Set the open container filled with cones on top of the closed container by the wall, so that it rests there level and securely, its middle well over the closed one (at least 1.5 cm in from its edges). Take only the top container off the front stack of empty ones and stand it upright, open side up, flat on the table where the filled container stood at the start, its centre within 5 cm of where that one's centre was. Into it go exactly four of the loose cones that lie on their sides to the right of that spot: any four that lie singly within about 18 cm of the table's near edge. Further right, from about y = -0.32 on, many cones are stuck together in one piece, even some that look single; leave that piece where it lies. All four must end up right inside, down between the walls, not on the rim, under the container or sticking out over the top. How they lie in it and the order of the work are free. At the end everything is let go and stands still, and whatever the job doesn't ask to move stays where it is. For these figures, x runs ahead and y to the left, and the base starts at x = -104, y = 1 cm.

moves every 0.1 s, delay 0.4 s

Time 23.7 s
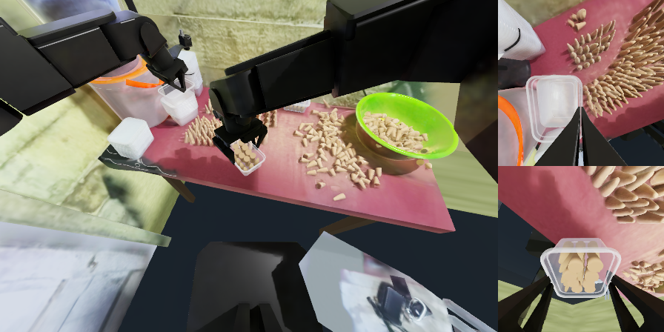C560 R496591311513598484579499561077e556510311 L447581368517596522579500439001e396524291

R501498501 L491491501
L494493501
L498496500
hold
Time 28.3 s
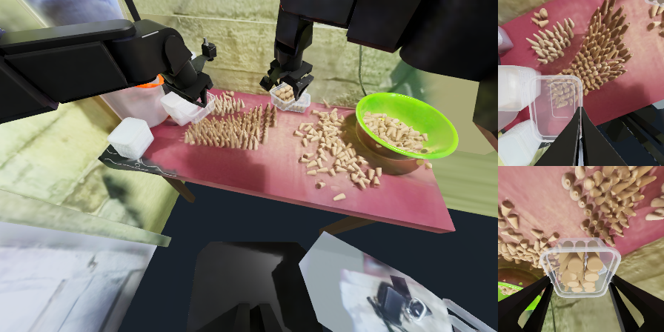C560 R530583366513598513433499574077e565506310 L468577343517595527581502442001e395520290

R503500512501488497500 L528515472498503500500
R507500513501487496500 L536518463497505500500
R503498509501491497500 L529516470497505500500
R504497510501491497500e500503501 L527515471497505500500
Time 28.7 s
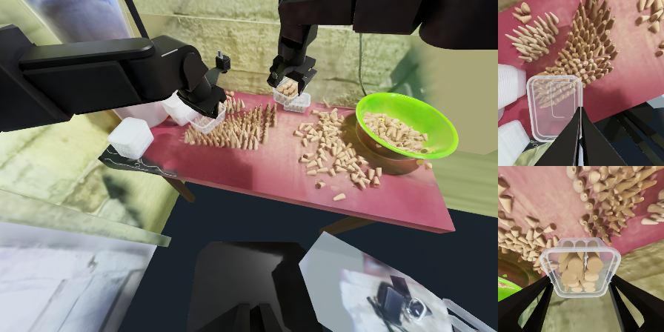C560 R533582370510598515423498564077e561499309 L476580335517595526581502442001e399523293

R504498514501488498500e502506501 L527515471498502500500
R503502513500488501500 L535518463497505500500
R508506508500493498500 L528515469496506500500
R515504510500495497500 L525514472497505500500
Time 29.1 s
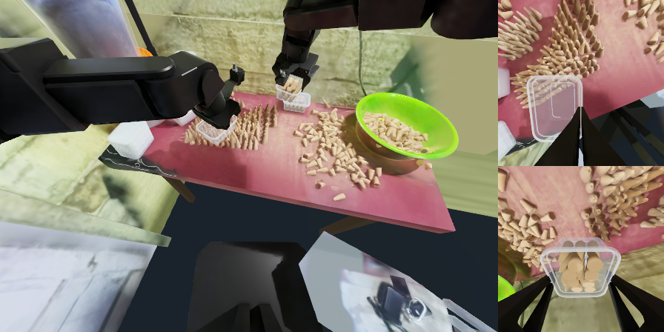C560 R536580375512598518414501551077e559498309 L484582327517595526581502441001e405526297

R513502512501491498500e510510502 L524515472
R515501513501492498500e513512502 L531517465497505500500
R508505506499495502500 L526514469497505500500e530509512
R510506509500496499500 L518515477498503501500e523508508
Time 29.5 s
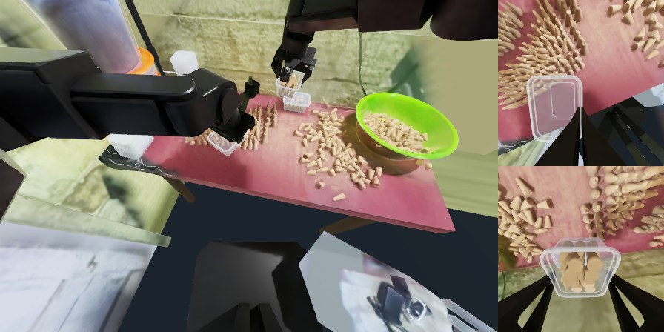C560 R534580378506598518407499537077e560499309 L492585319517595526580502441001e413529302

R509504510500497498500 L514516481498503501500
R512504511501499497500 L514516483498503500500
R508506509501498498500e503514502 L511517483497503501500
R506506506e505515502 L510514485497503501500
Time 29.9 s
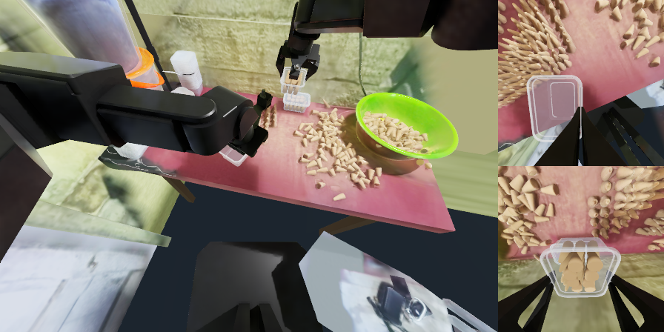C560 R537580381503598519403498526077e563501310 L500589311518595525580501440001e421532305

R500507502499500502500 L510511488498502500500
R506506504 L507513489
R510506507 L506514490498502501500
R510508507 L505515491498502501500
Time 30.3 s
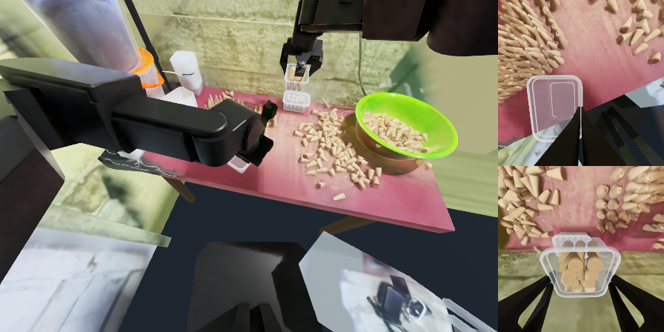C560 R539580385504598520403500522077e563503310 L503592308518595525579501439001e424534306

R508510504 L505514493
R505508502e501510501 L504512493498502501500
R502504501e501507501 L504510494
R499504500 L504508495
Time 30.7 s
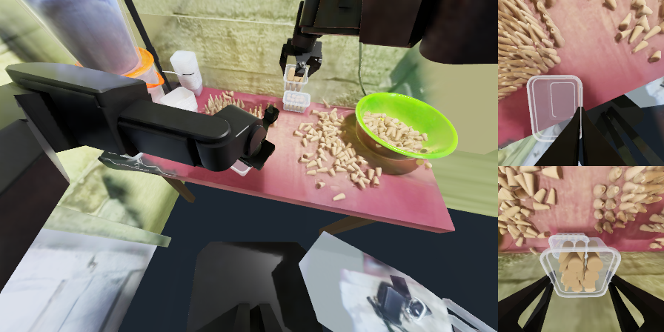C560 R541581386503598520403498522077e564505310 L503594307518595525579501438001e425536306

R503504500 L504508496
R503504500 L504508496
R503504500 L504508495
R502503500 L503506496
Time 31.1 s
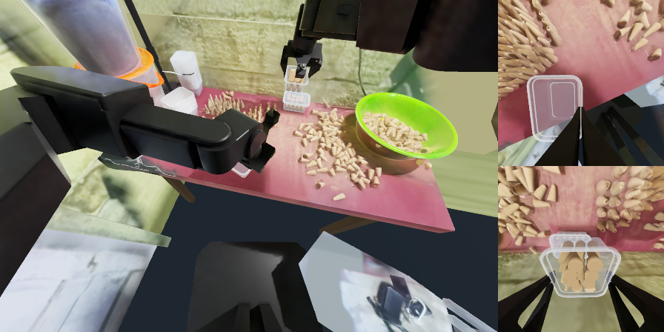C560 R541582387504598520402499522077e564507311 L504595307519595524578501438001e426537306

L502503497
hold
hold
hold
